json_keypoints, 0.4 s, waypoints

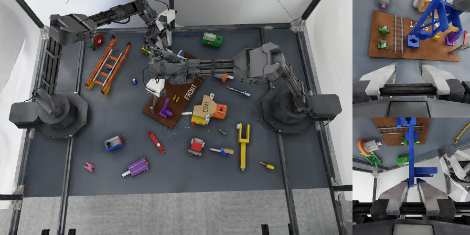R 171 -21 180, 61 -37 -70, 54 84 3, 13. L 258 32 83, -61 -44 -66, -77 53 36, 43. Camera -319 -13 968, 30 1 -95, -2 -100 -1
{"right": {"points": [97.1, 23.2, 264.3, 161.7, -34.6, 179.7, 179.5, -6.9, 180.7]}, "left": {"points": [330.7, 85.0, 162.0, 233.3, 48.9, 94.2, 282.0, 15.7, 71.4]}}

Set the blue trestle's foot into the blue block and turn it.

{"right": {"points": [98.2, 20.8, 244.5, 165.1, -34.1, 160.8, 176.0, -17.3, 160.8]}, "left": {"points": [327.0, 88.2, 167.9, 229.2, 51.4, 100.9, 277.9, 17.9, 78.2]}}
